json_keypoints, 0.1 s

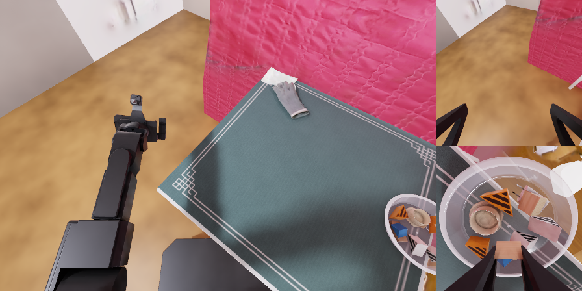R 282 -619 89, 0 0 -100, -99 -10 0, 28. L 612 260 149, 84 8 -54, 1 -99 -14, 99. Base. Camera 218 26 667, 50 -1 -87, -1 -100 1
{"right": {"points": [282.4, -618.8, 209.2, 305.7, -616.7, 89.1, 258.3, -621.6, 89.3]}, "left": {"points": [512.2, 250.9, 213.7, 612.8, 201.5, 140.3, 612.2, 319.4, 156.7]}, "base": [0.0, 0.0, 0.000]}

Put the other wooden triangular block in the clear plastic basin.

{"right": {"points": [275.3, -624.8, 203.4, 293.0, -622.9, 83.4, 257.2, -625.8, 83.5]}, "left": {"points": [512.1, 250.8, 213.6, 612.8, 201.6, 140.3, 612.2, 319.4, 156.9]}}
